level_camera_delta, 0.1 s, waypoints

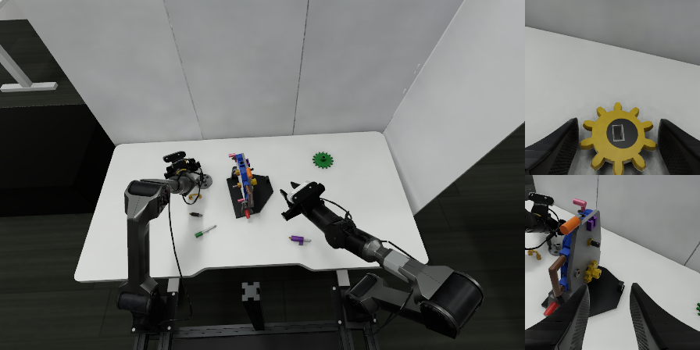R 61 731 436, -54 33 78, 79 -13 60, 33. L -362 949 698, -34 51 79, 92 -1 39, 65. Camera 970, -2 83 56, 100 2 0

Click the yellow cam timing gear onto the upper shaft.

R500501500500500500499 L500500500500500500449
